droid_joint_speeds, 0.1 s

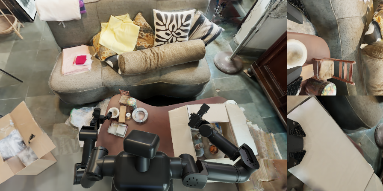R joints -144 -97 160 -135 -126 -1 -77, 388 -418 324, 43 -37 -83, -65 -76 0, 0. L joints 16 24 15 -123 20 50 -12, 461 349 215, 80 -11 -59, -16 -99 -3, 82. Camera -32 -10 1491, 45 2 -89, 3 -100 0

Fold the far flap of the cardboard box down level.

[0.00, 0.11, 0.11, 0.02, 0.00, -0.13, 0.08, 1.00, 0.00, 0.00, 0.00, 0.00, 0.00, 0.00, 0.00, 0.00]
